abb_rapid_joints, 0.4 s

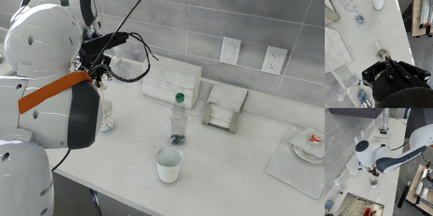R joints 21 25 29 -77 -17 93 -34, 499 424 405, -2 -15 -99, -99 10 0, 6. Camera 91 -242 950, 56 50 -66, 67 -74 0
MoveAbsJ [20.7,25.4,29.0,-77.1,-17.4,93.4,-34.3], vmax, fine, tool0;
g_MoveTo 6.2;

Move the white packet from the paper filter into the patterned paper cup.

MoveAbsJ [20.3,27.1,28.2,-84.2,-18.4,102.1,-33.3], vmax, fine, tool0;
g_MoveTo 0.0;
